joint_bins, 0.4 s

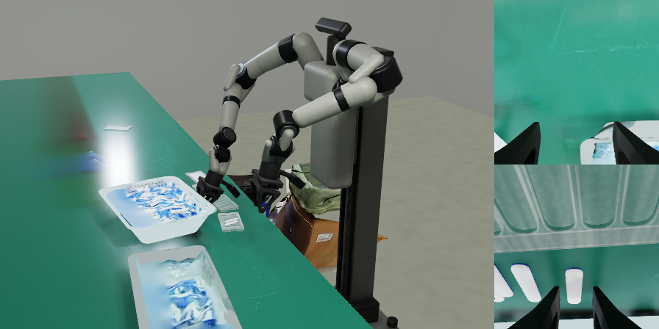R joints -56 38 -88 -96 -73 -7 -46, 435 -71 13, 44 2 -90, -4 100 1, 21. L joints -70 78 -80 -112 -73 -44 -26, 357 294 160, 26 -1 -97, 7 100 1, 47. Camera 885 1717 839, -31 -89 -34, -95 33 0

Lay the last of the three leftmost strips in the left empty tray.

128 128 128 128 128 129 127 39 128 128 128 128 128 128 128 136
